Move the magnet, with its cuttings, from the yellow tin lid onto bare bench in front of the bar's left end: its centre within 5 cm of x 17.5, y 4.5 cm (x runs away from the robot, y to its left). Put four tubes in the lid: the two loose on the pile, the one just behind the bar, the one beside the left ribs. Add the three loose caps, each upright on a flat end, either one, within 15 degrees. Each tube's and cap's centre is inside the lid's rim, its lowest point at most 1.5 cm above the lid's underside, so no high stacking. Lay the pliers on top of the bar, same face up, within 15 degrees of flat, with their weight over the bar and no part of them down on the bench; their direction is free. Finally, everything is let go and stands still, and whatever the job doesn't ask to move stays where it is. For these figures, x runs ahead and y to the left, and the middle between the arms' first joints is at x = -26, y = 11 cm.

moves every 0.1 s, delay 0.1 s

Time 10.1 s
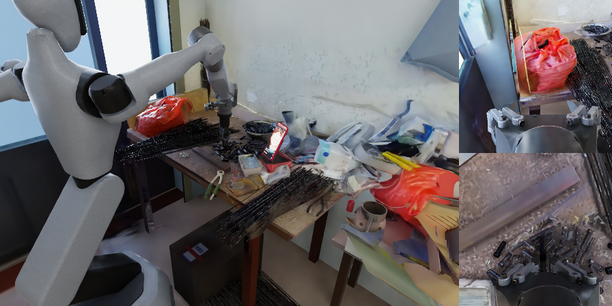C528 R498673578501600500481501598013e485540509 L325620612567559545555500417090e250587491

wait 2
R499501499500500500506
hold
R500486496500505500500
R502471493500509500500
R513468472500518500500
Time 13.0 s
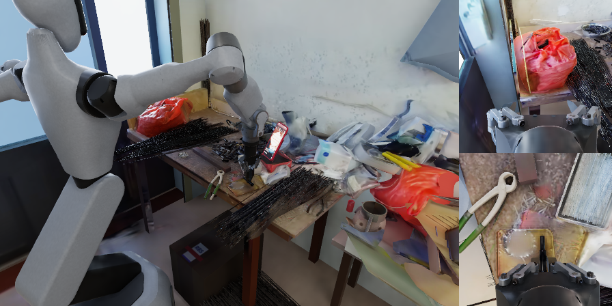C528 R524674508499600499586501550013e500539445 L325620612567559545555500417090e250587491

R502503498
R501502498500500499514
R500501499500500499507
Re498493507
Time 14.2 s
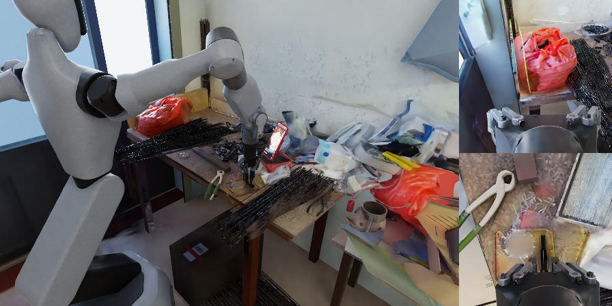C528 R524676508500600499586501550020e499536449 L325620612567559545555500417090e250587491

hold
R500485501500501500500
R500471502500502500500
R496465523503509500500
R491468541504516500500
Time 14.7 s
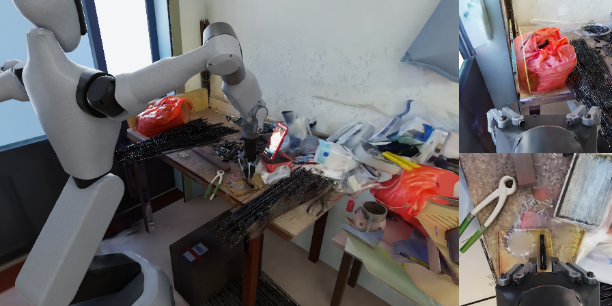C528 R524669510499600500588501547020e498533449 L325620612567559545555500417090e250587491

R487479558505518500505e498489530
R486490565505519500505e500493542
R488498562504519500500
R487501563505519500500
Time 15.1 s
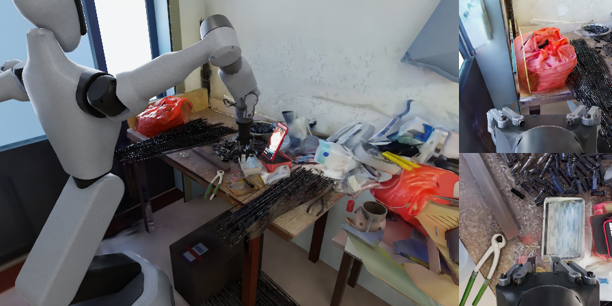C528 R518661533500600507598499521024e497530460 L325620612567559545555500417090e250587491

R487501564504519499500e486489562
R487501563503519500500e483491562
R490501563504519499500
R490501563505519499500
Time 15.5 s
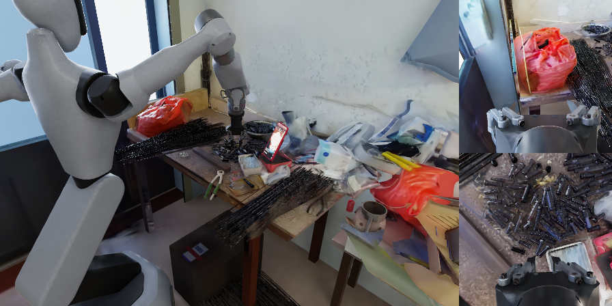C528 R512661559502599513600499491024e493528482 L325620612567559545555500417090e250587491

R487503562504518500500e480505552
R488504560504517500500e475505554
R495510543503512499500
R499517526502508499500
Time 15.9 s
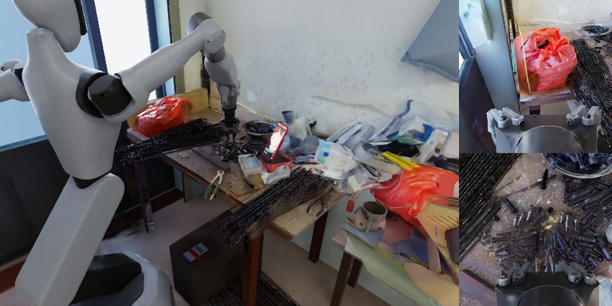C528 R507662583506598518594501467024e486530501 L325620612567559545555500417090e250587491

R500513511501504500500
R499504504
R502499501
R501499501
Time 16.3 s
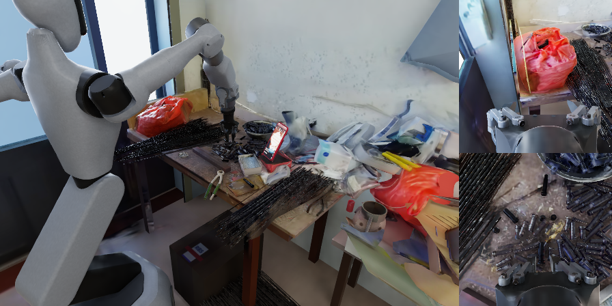C528 R506666587507598519592501462024e485533506 L325620612567559545555500417090e250587491

R501499502
hold
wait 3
R500506501500503500500
R499512503499505500500
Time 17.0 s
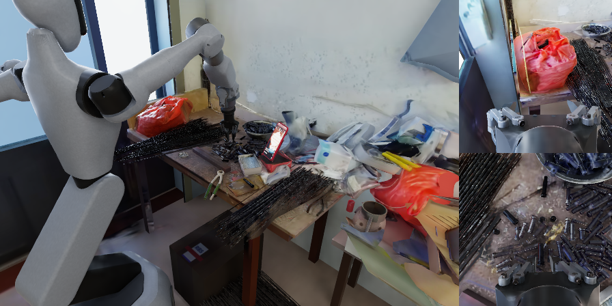C528 R507666588507598520592501461024e485534506 L325620612567559545555500417090e250587491

R499516502499503500500
R499515502
R500511500
R499508500e506509498
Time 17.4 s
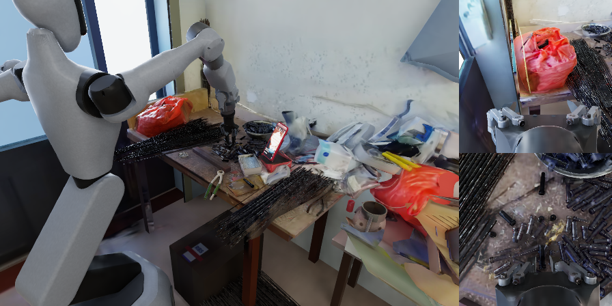C528 R507671588508598519591501458024e485537508 L325620612567559545555500417090e250587491

R500504501e506507497
R500503500
R500501500500501500485
R500501500500501500485
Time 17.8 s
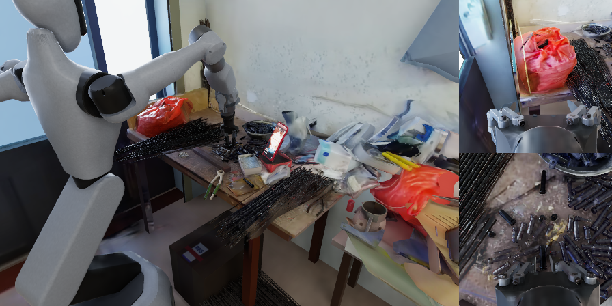C528 R507673588508598519591501458022e486539508 L325620612567559545555500417090e250587491

R499501500500500500489
hold
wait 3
R500487497500497500500
R500473495500494500500
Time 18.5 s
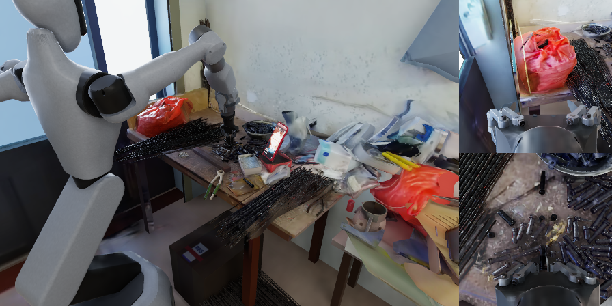C528 R506672588508598519591501458012e487538506 L325620612567559545555500417090e250587491

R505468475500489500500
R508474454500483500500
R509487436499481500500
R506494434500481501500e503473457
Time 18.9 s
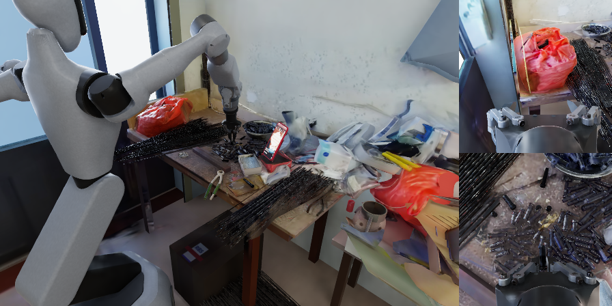C528 R509662576505598520597500477012e489530494 L325620612567559545555500417090e250587491

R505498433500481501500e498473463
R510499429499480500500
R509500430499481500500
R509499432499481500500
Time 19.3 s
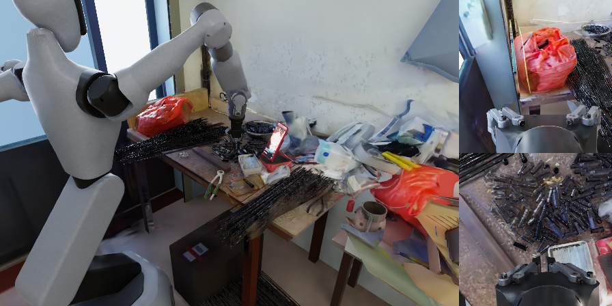C528 R513662546498598520599500510009e491522477 L325620612567559545555500417090e250587491

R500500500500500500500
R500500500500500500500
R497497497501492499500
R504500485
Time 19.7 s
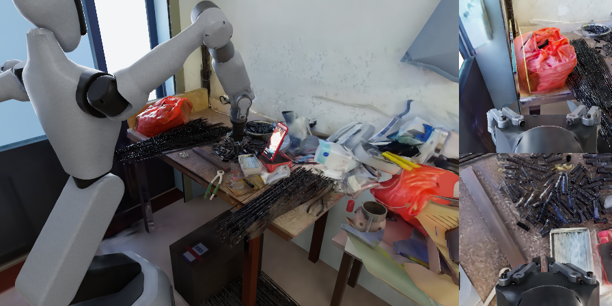C528 R513662539496598520598500518009e492521471 L325620612567559545555500417090e250587491

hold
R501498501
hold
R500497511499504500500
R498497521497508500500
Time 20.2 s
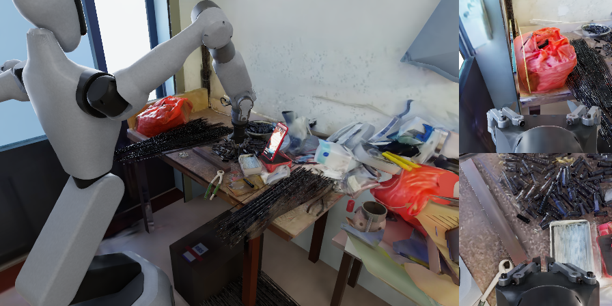C528 R513662540496598520599500517009e491521470 L325620612567559545555500417090e250587491

R496498538496511500517
R494499546496514500517e485500554
R494502549496514500512e480501560
R497504545495513499500
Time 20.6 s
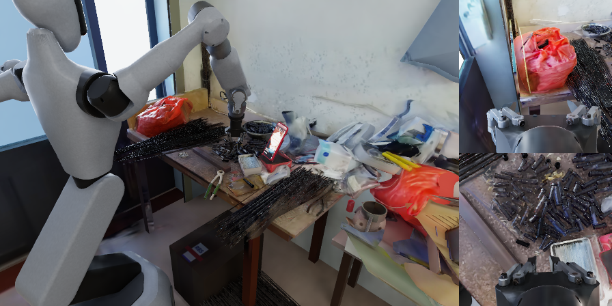C528 R510661555498599515600502499024e488521485 L325620612567559545555500417090e250587491

R500511531496511499500
R500515520498508499500e485510536
R501512507499504500500e488504523
R502504501
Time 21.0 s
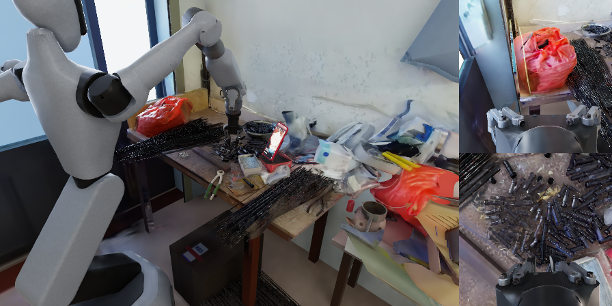C528 R508665566500599511599501485025e483524500 L325620612567559545555500417090e250587491

R504500499
hold
hold
R502509500
R503518500500499499500
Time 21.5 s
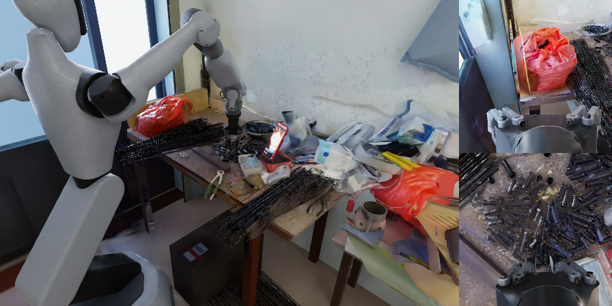C528 R509666566500599511599501485025e481525503 L325620612567559545555500417090e250587491

R501519499e496510515
R500514500e493506515
R501507500
R501504498
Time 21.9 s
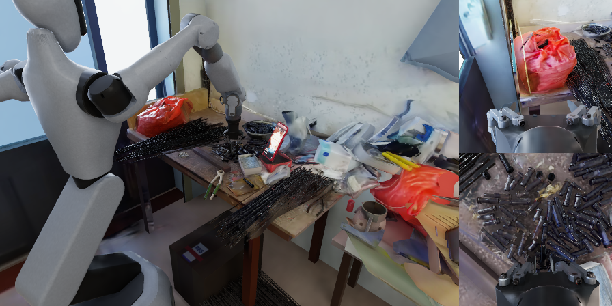C528 R510673566501599510599500486025e480528507 L325620612567559545555500417090e250587491

R500501500500500501484
R500501501500500501484e494499507
R501501500500501500489e494499507
hold
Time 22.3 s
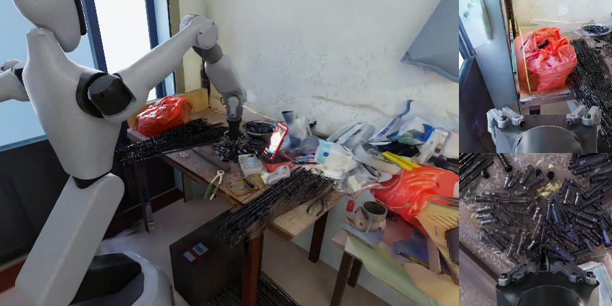C528 R510673566500599511599501486012e480528508 L325620612567559545555500417090e250587491

hold
hold
hold
hold
R499485497499497500500
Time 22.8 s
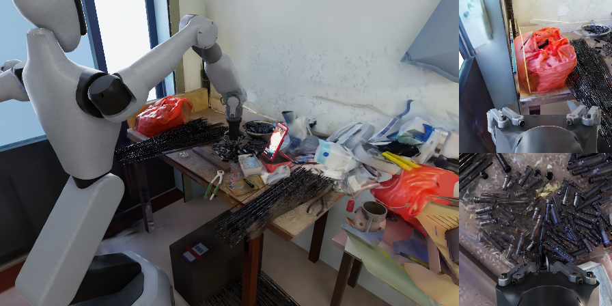C528 R510673566501599511599501486012e479527508 L325620612567559545555500417090e250587491

R500470494499494500500
R506467474501488499500
R509475451501483500500
R509489431500482501500
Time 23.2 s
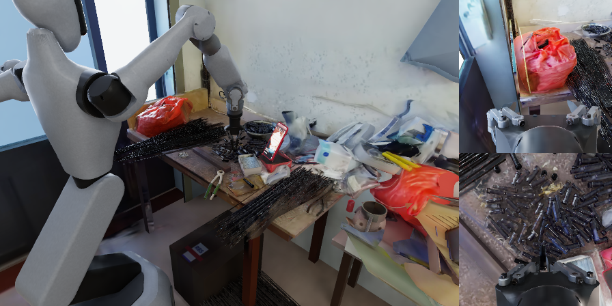C528 R511663559500599510600500500012e478520502 L325620612567559545555500417090e250587491

R508494431500481501500
R507499429499481501500
R508500431500482500500
R508504434500483501500e510494458
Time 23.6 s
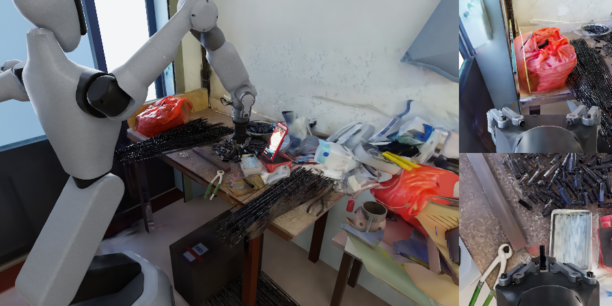C528 R515661531497600509596500529012e481513486 L325620612567559545555500417090e250587491

R507508436500483501500e512499460
R505517459501487501500
R502524479500492500500
R501516493500496500500
